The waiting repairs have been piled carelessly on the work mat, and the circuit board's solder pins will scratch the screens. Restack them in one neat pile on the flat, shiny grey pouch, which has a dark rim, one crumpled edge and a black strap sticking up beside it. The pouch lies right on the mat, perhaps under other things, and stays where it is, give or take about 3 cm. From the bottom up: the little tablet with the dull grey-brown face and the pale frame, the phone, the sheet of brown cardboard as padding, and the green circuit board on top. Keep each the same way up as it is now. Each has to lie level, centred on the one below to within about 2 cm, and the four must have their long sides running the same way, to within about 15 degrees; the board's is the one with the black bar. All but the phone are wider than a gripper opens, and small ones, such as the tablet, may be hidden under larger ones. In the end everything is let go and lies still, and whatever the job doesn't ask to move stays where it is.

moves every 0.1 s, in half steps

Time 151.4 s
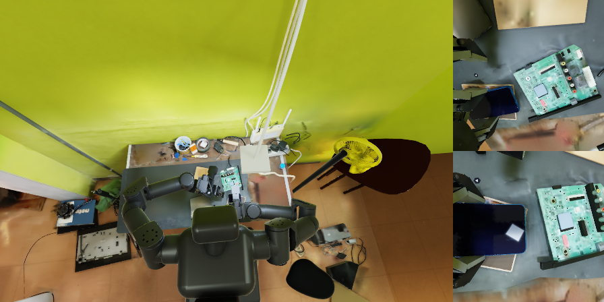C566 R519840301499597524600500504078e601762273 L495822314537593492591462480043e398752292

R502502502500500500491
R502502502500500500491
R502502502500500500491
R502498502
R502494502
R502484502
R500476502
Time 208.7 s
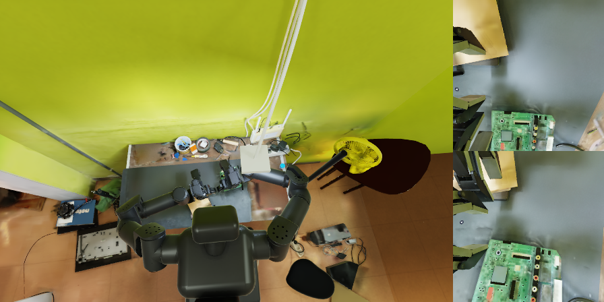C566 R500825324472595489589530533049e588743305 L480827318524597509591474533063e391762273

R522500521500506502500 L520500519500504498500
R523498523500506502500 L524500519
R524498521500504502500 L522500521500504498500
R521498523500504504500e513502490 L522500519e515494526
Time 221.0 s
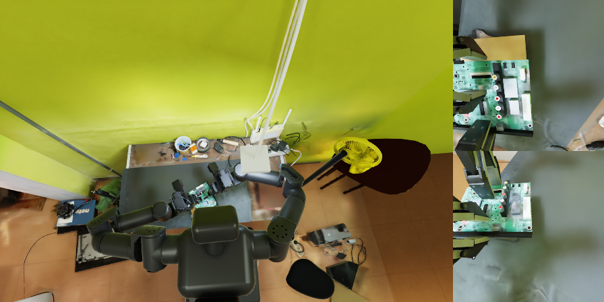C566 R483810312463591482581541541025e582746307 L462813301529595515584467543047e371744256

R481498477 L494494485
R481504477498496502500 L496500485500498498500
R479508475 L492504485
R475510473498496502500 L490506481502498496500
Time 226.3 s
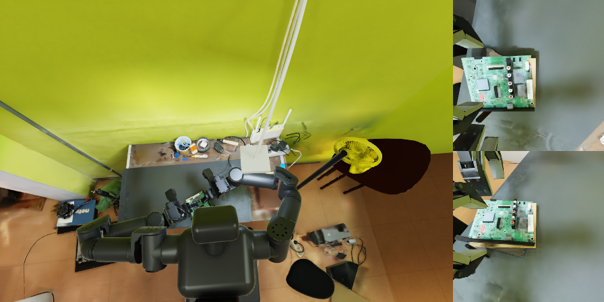C566 R478812304463591478579542545065e578750306 L455816291530594517581466548082e367734248

R509470507 L491470495
R509470507 L490470497
R509470507e512494497 L491472495
R509472505e510496497 L492474497
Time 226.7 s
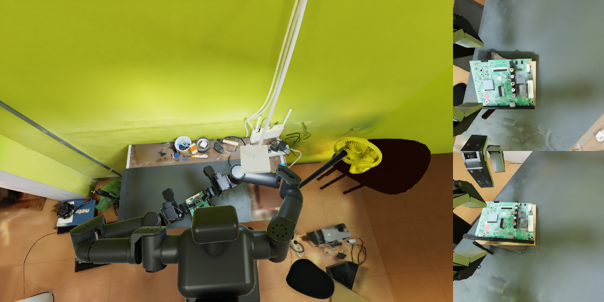C566 R480807306464591479579542545067e580748307 L453810290529594517581466548083e365728246

R512476503500500502540 L489478493502500500524
R517480506500500502540 L483480492502500500524
R521480513502500500529 L479480487500500500517
R521478513502498500511 L481480488
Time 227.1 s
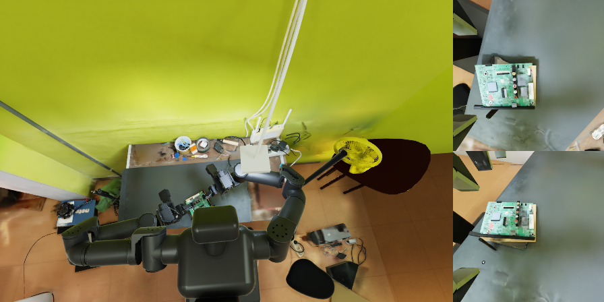C566 R483803308463591479579542545106e583746306 L450806288529594517581466548107e364720244

R519478510 L481480490
R511486507 L489488495
R504494502 L496496500
hold
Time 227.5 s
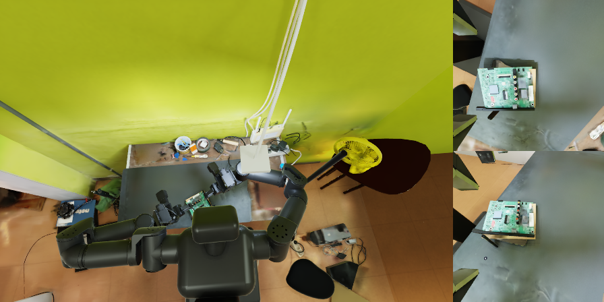C566 R485801309463591479579542545107e584745306 L448805287529594517581466547107e363715242

hold
hold
hold
hold
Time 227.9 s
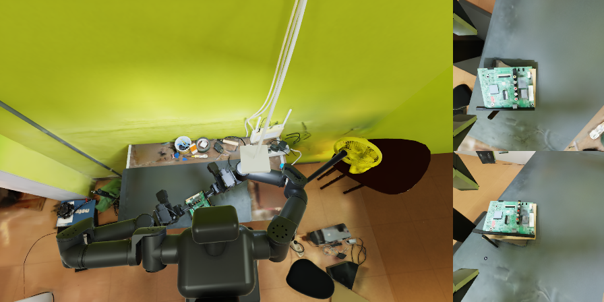C566 R485801309463591479578542546107e584745306 L448805287529594517581466547107e363715242

hold
hold
hold
hold
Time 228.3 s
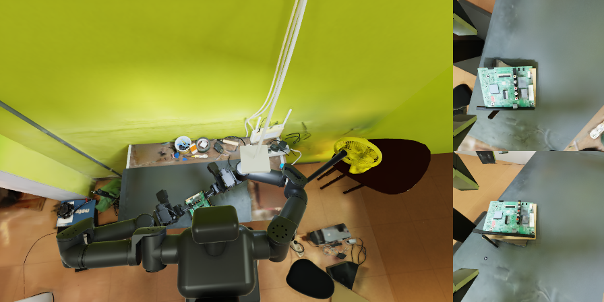C566 R485801309463591479578542546107e584745306 L448805287529594517581466547107e363715242

hold
hold
hold
hold
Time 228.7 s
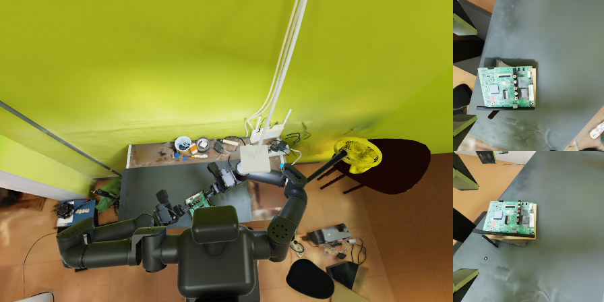C566 R485801309463591479578542546107e584745306 L448805287529594517581466547107e363715242

done
